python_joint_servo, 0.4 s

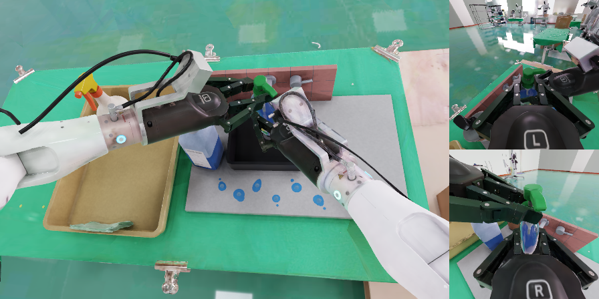R joints 33 -75 -42 75 19 2 -94, 509 66 158, 76 57 -33, 60 -80 1, 36. L joints -55 49 51 -53 31 48 25, 501 57 223, 52 -79 -34, -84 -54 -2, 32. Camera 142 -2 700, 43 22 -88, 11 -98 -19
right.servo_j([0.572, -1.309, -0.729, 1.313, 0.330, 0.028, -1.641])
right.gripper.move(0.036)
left.servo_j([-0.956, 0.861, 0.882, -0.930, 0.543, 0.840, 0.440])
left.gripper.move(0.032)

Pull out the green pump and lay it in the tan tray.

right.servo_j([0.573, -1.308, -0.730, 1.310, 0.330, 0.025, -1.641])
right.gripper.move(0.000)
left.servo_j([-0.960, 0.846, 0.885, -0.953, 0.545, 0.832, 0.421])
left.gripper.move(0.000)
